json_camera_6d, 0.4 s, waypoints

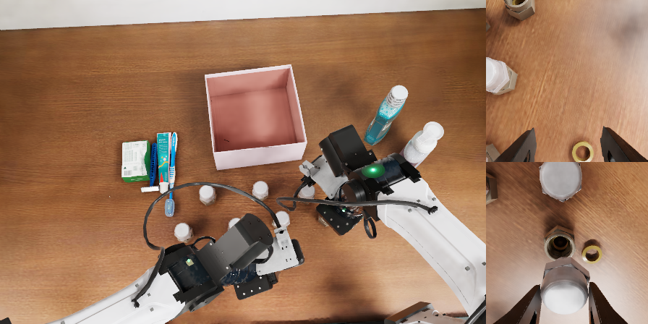R 183 92 827, 1 30 95, 73 -65 20, 31. L 49 182 795, 54 13 83, 31 89 -34, 43. Camera 894, -2 -37 -93
{"right": {"position": [0.183, 0.092, 0.827], "rotation": [-0.678, -0.701, 0.222, 0.735, -0.648, 0.198], "gripper": 0.031}, "left": {"position": [0.049, 0.182, 0.795], "rotation": [0.786, -0.435, -0.439, 0.305, 0.891, -0.336], "gripper": 0.043}}

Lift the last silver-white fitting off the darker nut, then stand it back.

{"right": {"position": [0.176, 0.099, 0.845], "rotation": [-0.613, -0.740, 0.277, 0.790, -0.581, 0.197], "gripper": 0.019}, "left": {"position": [0.026, 0.215, 0.820], "rotation": [0.829, -0.337, -0.446, 0.184, 0.918, -0.351], "gripper": 0.044}}
